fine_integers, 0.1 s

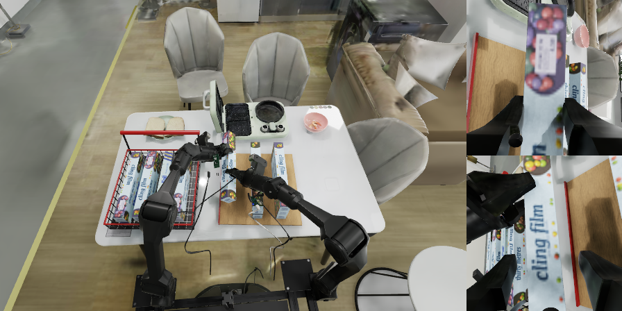R 366 10 212, 57 56 -61, -4 -72 -69, 68. L 483 50 196, 40 -66 -64, -3 -70 71, 37. Camera -118 30 1055, 57 -1 -82, -4 -100 -1
36590,952,21191,-22943,3319,-6992,6807,48316,5015,19593,23038,1602,4957,3702

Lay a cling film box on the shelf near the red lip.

38402,2631,19937,-22834,3207,-7032,6776,48319,5014,19599,23038,1601,4959,2223
